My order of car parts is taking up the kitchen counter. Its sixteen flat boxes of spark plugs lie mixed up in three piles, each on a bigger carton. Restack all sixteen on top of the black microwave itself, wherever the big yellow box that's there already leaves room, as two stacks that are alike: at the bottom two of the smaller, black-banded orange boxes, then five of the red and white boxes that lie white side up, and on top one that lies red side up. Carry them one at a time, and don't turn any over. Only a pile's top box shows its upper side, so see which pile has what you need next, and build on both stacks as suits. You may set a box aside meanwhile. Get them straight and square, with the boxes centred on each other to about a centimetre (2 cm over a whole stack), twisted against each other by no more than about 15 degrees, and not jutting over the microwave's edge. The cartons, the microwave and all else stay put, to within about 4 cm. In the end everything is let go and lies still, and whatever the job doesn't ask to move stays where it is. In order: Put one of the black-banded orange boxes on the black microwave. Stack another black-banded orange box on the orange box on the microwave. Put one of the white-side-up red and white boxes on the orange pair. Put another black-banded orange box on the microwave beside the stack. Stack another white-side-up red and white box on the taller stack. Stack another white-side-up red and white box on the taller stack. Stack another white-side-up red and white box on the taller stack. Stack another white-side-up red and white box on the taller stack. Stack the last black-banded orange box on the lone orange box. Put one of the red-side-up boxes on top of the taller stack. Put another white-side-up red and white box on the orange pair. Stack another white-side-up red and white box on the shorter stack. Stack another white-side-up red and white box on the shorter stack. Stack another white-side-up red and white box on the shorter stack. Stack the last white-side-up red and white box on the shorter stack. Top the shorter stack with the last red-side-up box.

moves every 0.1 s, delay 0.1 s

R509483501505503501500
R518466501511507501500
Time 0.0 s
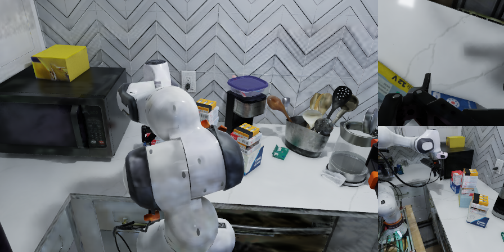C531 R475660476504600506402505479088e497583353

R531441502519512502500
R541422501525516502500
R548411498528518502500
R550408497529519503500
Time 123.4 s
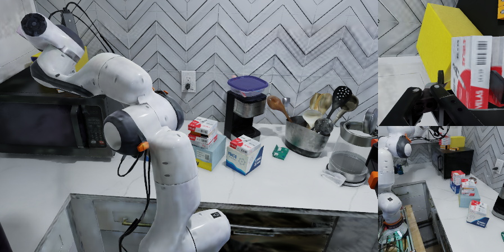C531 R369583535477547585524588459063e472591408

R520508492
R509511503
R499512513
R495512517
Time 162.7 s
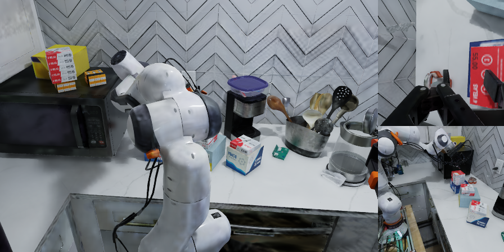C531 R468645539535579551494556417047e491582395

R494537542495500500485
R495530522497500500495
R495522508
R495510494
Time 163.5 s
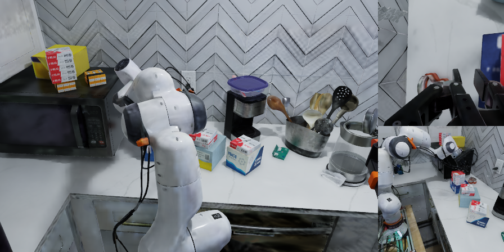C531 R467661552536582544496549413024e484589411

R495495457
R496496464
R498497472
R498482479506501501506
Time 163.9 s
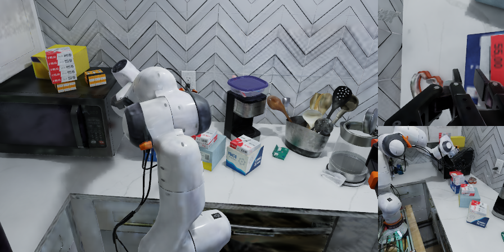C531 R466660545536582545496549413024e486586405

R499468483511501501506
R496463460520500501519
R495464436527500501514
R494477413530499501523
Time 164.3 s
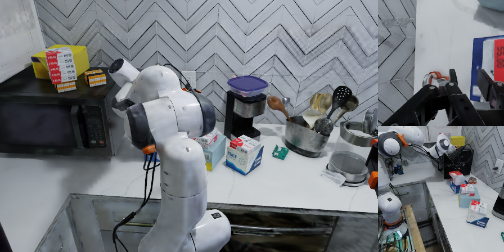C531 R466651542538575554497560420036e489584398

R494488400530499502514
R497509407530498503514
R500524419529498503507
R504539441527498503500
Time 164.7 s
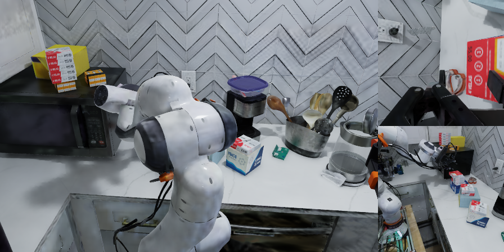C531 R463646521540553575499582443057e498580377

R505546459525499503500
R507544481520499503500
R508539496517500502500
R507524511513501502500
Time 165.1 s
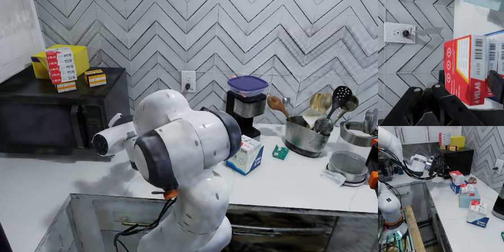C531 R463657511537532587500594465057e498580369

R505513520510501502500
R503505522507501502492
R501500521504500501492
R500499514503500501460
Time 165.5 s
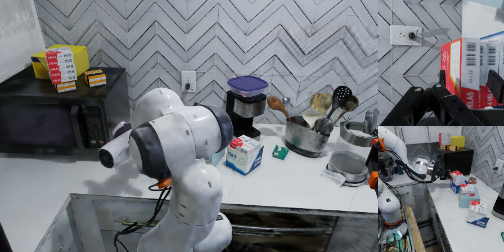C531 R465662516538524589500597474052e495580375

R499499508502500501460
R500498503501500502460
R500495500501500502463
R501491498501500502470
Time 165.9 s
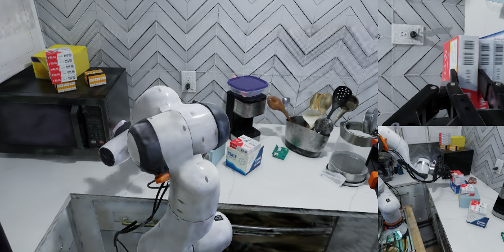C531 R465661519538523590500597475029e494580378

R501488496501500502471
R501478494501500501471
R501469492
R501458490
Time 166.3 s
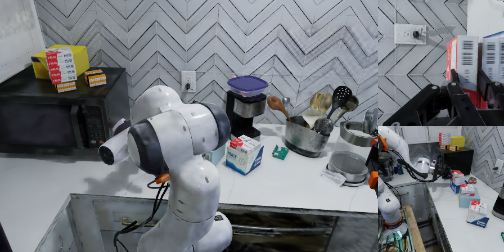C531 R465659519538522590500597476027e494580377

R501451487
R500461488
R501474489
R501488491
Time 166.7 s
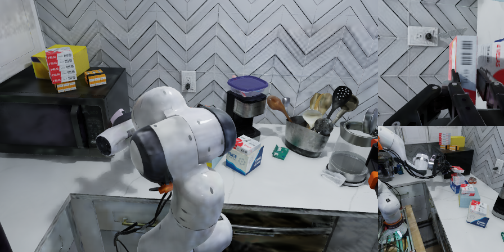C531 R465648518538521590500597477026e497580371

R501496492
R501500493
R501500493
R502498493
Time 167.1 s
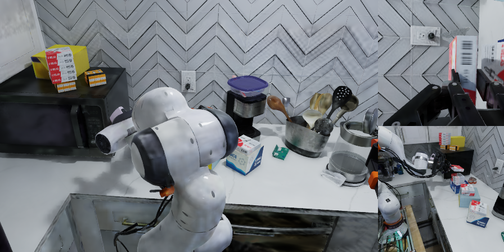C531 R464646518538522590500597477026e497580369

R503498494
R503498495
R502499497
hold
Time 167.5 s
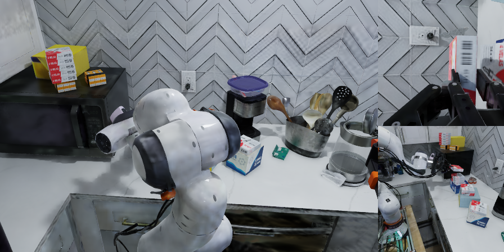C531 R465646516537523590499597476026e498580368

hold
R499501501
R499501501
R491485497499498500490
R484469493498496500490
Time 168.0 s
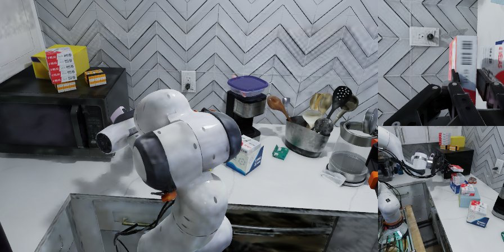C531 R465646516537523590499597476026e499580366

R471444489497492499490
R462425487497489499490
R455417489497488499490
R451416491497488498490
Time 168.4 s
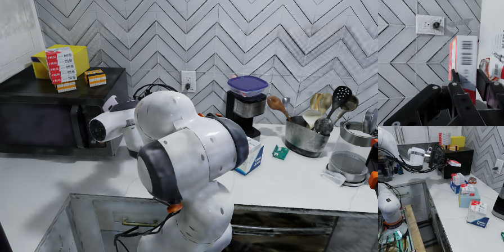C531 R457632512531527591502596471026e502581361

R447421496496488498490
R443426501495488498490
R438431507495488498490
R434433512495488497490
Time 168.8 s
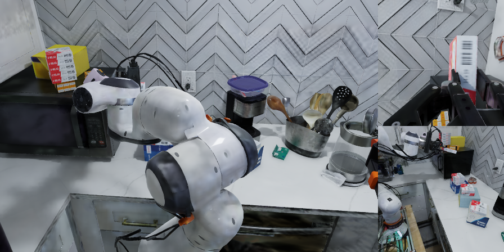C531 R442607508519530594506595468026e505582357

R430438518495488497490
R426441523494489497490
R423445528494489497490
R420447531493490497490
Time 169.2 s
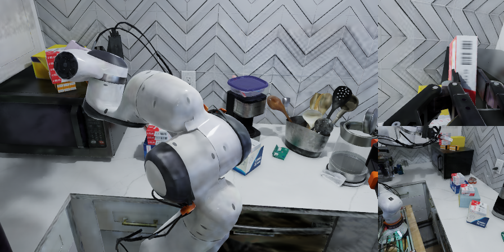C531 R424586509505533594512593466026e503581364

R416452535493491496490
R413455538493491496490
R409463544493491497490
R406469549493490497490
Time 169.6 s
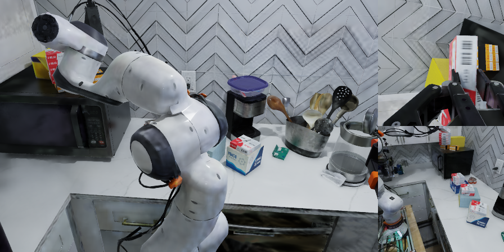C531 R404569514494538593520591464026e493580379

R410483555493492498490
R414492559494494499490
R431493556497497502490
R449480550501500506490
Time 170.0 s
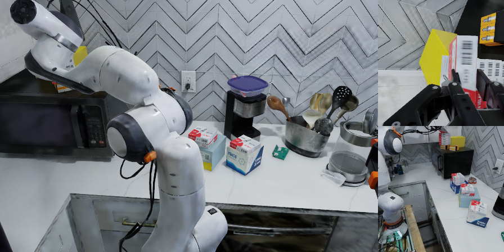C531 R380572526488546588531586459026e475586398

R471485536501502507490
R484494525501503507490
R494501516500503505490
R496508511499503503490
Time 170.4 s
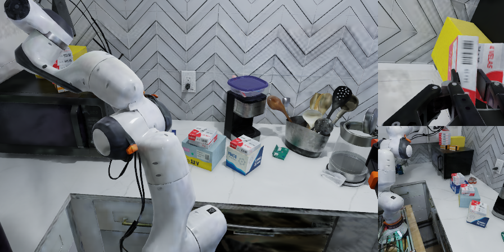C531 R370569534485543589528588462027e464595410

R497509509498503502490
R497509509498503502490
R497510509498503502490
R496511509498503502490
